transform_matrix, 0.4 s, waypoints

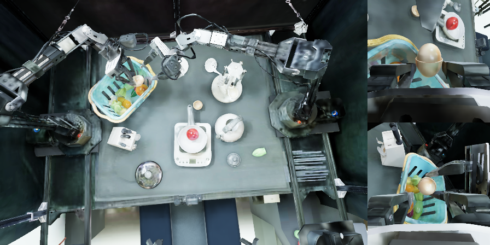R 152 123 232, -27 83 -50, 53 55 64, 51. L 140 181 203, -43 -56 -70, -86 3 51, 38. Camera -213 21 964, 23 -1 -97, -8 -100 -1
right matrix: -0.805 0.531 -0.265 0.152 0.093 0.554 0.827 0.123 0.586 0.641 -0.495 0.232; gripper: 0.051
left matrix: 0.269 -0.860 -0.434 0.140 -0.826 0.026 -0.563 0.181 0.496 0.510 -0.703 0.203; gripper: 0.038

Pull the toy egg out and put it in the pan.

right matrix: -0.793 0.544 -0.274 0.154 0.098 0.558 0.824 0.125 0.601 0.626 -0.496 0.224; gripper: 0.052
left matrix: 0.271 -0.859 -0.435 0.140 -0.825 0.026 -0.564 0.181 0.495 0.512 -0.702 0.203; gripper: 0.000
